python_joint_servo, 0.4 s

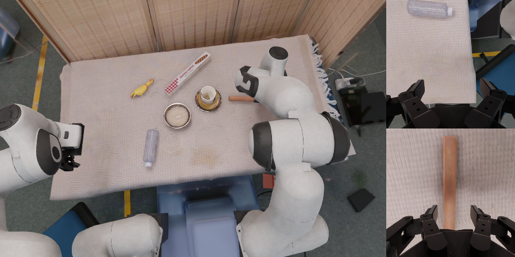R joints 10 29 -15 -115 14 142 34, 601 -296 77, 0 2 -100, -100 6 0, 52. L joints 11 -45 16 -152 11 108 64, 280 409 332, 0 -1 -100, -100 -1 0, 85. Camera 75 6 1138, 32 1 -95, -3 -100 -2
right.servo_j([0.181, 0.500, -0.269, -2.011, 0.240, 2.476, 0.596])
right.gripper.move(0.052)
left.servo_j([0.187, -0.778, 0.285, -2.647, 0.190, 1.881, 1.117])
left.gripper.move(0.085)

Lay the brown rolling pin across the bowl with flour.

right.servo_j([0.192, 0.522, -0.280, -1.986, 0.225, 2.469, 0.620])
